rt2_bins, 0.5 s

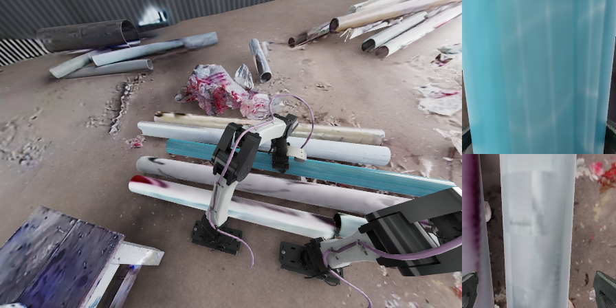R 129 -507 123, -2 -25 -97, -100 2 1, 90. L 347 -53 73, -6 -23 -97, -100 0 6, 77. Camera -80 1 733, 54 24 -81, 24 -96 -12

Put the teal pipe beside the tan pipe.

0 128 128 128 128 128 128 0 173 170 171 127 113 129 77
